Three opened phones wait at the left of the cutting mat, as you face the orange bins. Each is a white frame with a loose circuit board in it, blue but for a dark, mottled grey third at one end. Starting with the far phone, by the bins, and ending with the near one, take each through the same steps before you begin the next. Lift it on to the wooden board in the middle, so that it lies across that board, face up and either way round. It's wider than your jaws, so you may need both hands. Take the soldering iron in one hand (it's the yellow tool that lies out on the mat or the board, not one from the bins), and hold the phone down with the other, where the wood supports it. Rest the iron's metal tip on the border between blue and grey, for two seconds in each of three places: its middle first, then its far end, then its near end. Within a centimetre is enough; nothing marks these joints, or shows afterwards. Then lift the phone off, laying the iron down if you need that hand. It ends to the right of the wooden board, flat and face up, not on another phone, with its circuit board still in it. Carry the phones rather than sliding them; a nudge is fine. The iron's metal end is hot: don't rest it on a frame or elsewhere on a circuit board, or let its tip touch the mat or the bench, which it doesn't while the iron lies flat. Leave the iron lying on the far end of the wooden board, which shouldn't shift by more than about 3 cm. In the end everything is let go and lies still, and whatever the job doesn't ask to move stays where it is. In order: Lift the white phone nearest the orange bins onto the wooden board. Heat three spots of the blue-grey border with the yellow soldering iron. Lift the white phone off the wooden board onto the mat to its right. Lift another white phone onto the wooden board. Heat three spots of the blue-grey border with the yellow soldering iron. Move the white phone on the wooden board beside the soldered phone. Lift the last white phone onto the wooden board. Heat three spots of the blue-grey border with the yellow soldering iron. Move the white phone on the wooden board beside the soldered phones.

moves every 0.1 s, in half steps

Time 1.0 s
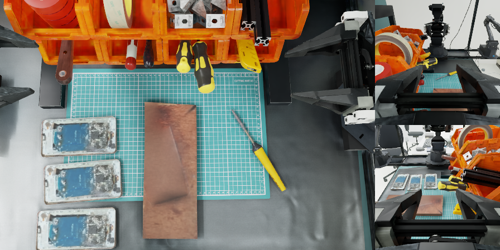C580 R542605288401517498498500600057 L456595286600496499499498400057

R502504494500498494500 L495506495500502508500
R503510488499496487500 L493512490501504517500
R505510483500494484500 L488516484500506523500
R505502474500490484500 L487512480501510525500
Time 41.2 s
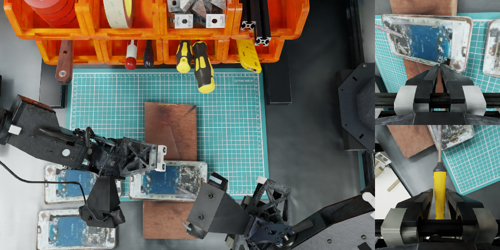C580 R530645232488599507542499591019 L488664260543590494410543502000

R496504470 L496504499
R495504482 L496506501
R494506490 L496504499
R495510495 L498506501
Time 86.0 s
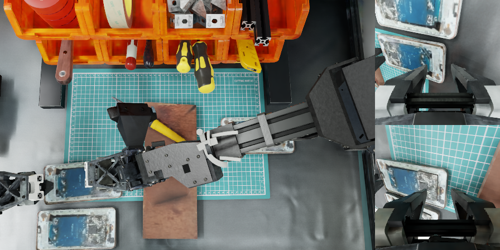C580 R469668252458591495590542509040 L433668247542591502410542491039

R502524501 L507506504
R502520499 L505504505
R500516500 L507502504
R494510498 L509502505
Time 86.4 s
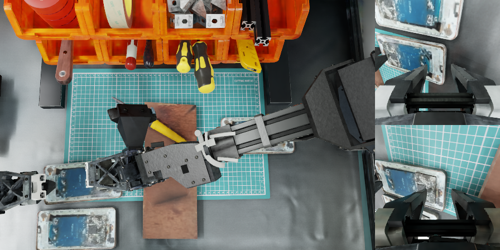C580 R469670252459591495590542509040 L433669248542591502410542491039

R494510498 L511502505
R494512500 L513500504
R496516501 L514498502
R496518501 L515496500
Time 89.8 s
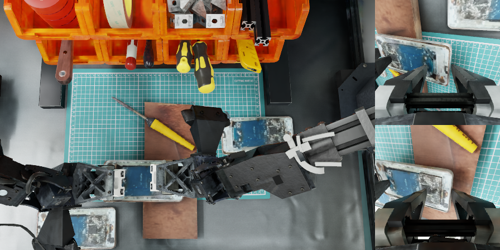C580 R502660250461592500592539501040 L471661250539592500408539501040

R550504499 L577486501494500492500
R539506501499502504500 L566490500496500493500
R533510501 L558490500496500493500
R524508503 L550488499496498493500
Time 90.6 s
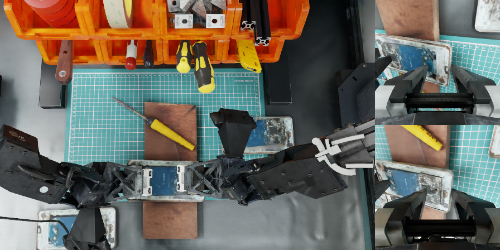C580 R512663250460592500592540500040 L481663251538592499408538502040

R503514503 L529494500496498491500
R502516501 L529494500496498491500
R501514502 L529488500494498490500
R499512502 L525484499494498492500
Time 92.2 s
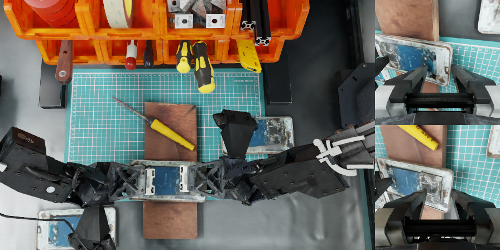C580 R513665250459591500591541499040 L482666251539592500408539502040

R513504504 L507488498494500492500
R520494503 L499486498494500492500
R524486503 L489486501498498493500
R521474508505498495500 L487464501497498495500
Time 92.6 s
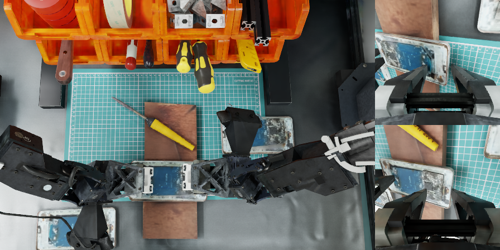C580 R514662250458591500591542499040 L481665252541591499409541502040

R516466511510494493500 L488444497
R506480516517486490500 L490452497495502496489
R492490521520482489500 L490470497495502496489
R484502527525480486500 L490484499495500496486
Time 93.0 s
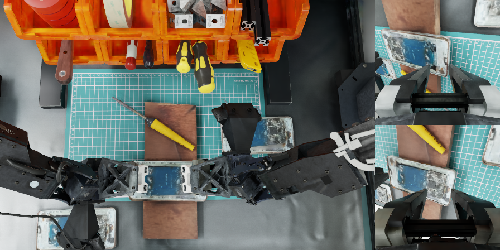C580 R513656253461592505592538512040 L479660252541591498409541502028

R483508533527480485500 L491488504494500498491
R482514534528480487500 L493488502495500496487
R483514533528478489500 L493488504495500496491
R481514532530476490500 L493488504495500496490
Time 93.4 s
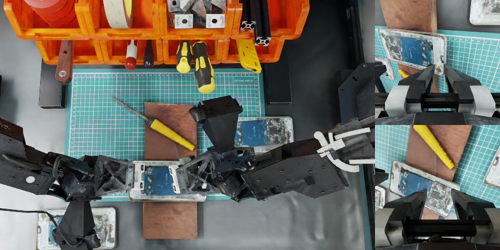C580 R509656258465593514591529531040 L478661253541591497409541502012

R480512534531476492500 L495486505495500496494
R480514536531476494500 L495488505
R480516534531474494500 L495490503
R480516536532474497500 L498490499495500496494
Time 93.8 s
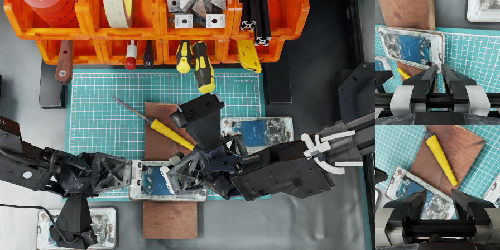C580 R505656263464590524584521549040 L477660253541591496409541503003

R478518533532474498500 L498492499497500497494
R478518533531472500500 L500490500
R478516533533472501500 L501490498
R478518533532472503500 L502490499
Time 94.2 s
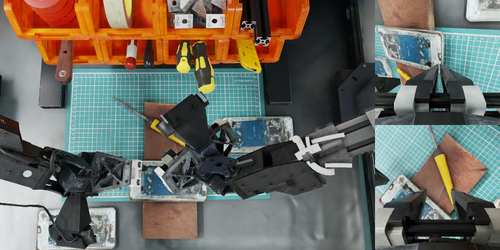C580 R500655268457584533574513566040 L477661254541591495409541503000

R485522533531472502500 L501492498
R492524527521480500500 L501492498
R495524524519484499500
R498524522516486500500
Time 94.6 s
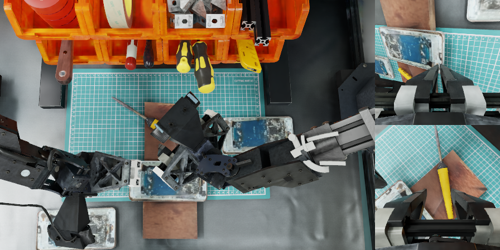C580 R497656272449578536564507576040 L477660253542591495409542503000

R497522520516486500500 L500498500
R498524520515486500500
R498524520515486500500 L500502500
R500524521515488500500
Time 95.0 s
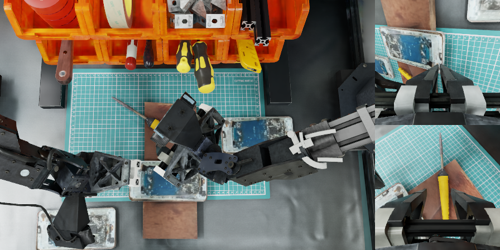C580 R495656274443574537557502582040 L477660253542590495409542502000

R501524517513490499500
R505522512509496498500
R510522509
R512522510
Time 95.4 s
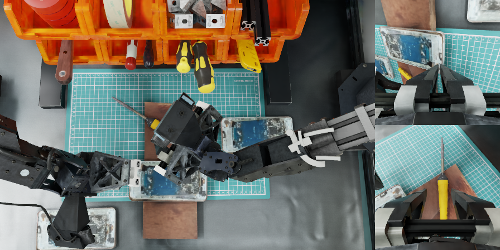C580 R494656275441571537554501584040 L477660253542590494409542502000

R512522508
R510520507
R509516505
R505510504
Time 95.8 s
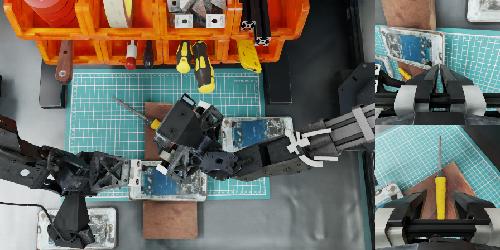C580 R495658276442572538554499584040 L477660253542590495410543502000

R502506501
R502504501
hold
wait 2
R498512501
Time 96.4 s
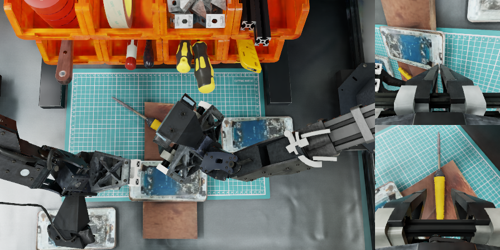C580 R495659276442572539554498584040 L477660254542590495410543502000

R495520505500498500500
R495522505
R496518507
R498518508
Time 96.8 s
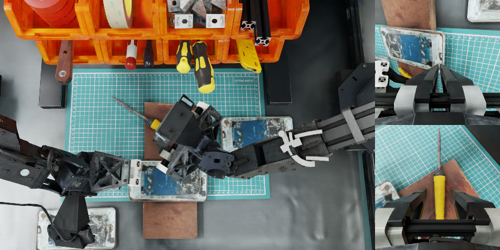C580 R495662277442572538554498584040 L477660254542590495410543502000

R496516505
R496516505
R496512505498498499500
R499508504
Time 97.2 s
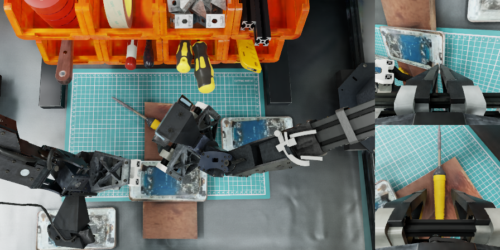C580 R494665277442572538553498585040 L477660254542590495410543502000

R499508504
R499508502
R499504502
R499502502500500500460
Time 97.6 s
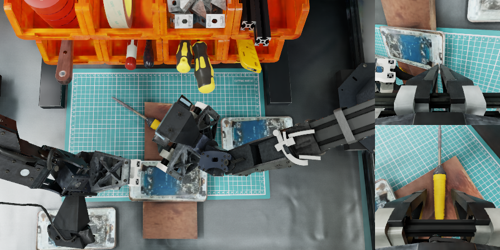C580 R494666277442572537552499585032 L477660254542590495410543502000

R499500502500500500460
R499500502500500500475
R499500502500502500481
R499500502500502500481
R499500502500502500481
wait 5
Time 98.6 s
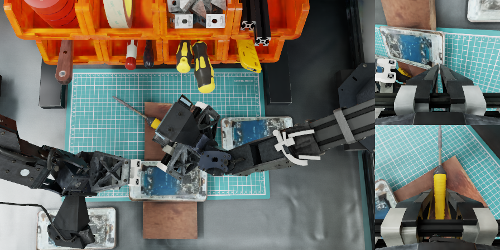C580 R494666277442572538553498585019 L477660254542590495410543502000

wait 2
R504478495
R508458488499498498490
R526448468493496494490 L504500501
R536440446490494493490 L509500505
